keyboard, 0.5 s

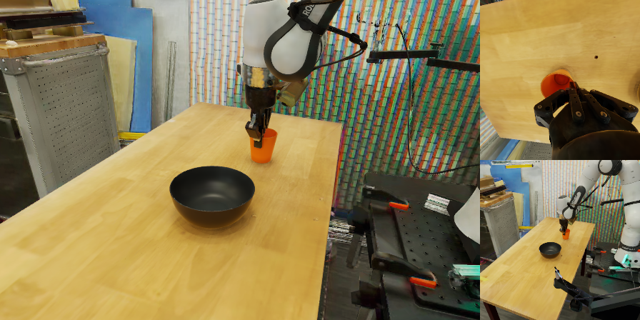R 67 342 767, 5 99 13, -39 14 -91, 6. Camera 408, 2 46 89, 100 -5 0

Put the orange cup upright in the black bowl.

> a16 r81 s35 x6
